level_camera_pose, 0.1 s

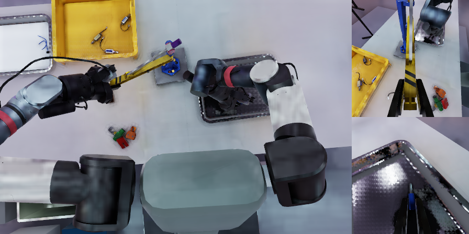R 264 1120 197, 67 71 -21, -38 8 -92, 12. L -204 922 226, 64 71 30, 43 0 -90, 20. Camera 1138, 0 99 11, 100 0 0
R566780299567571479462508408012 L449731306564571530543500410020

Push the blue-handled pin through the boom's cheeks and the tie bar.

R566775299567571479463508408000 L449730306564571530543500410000
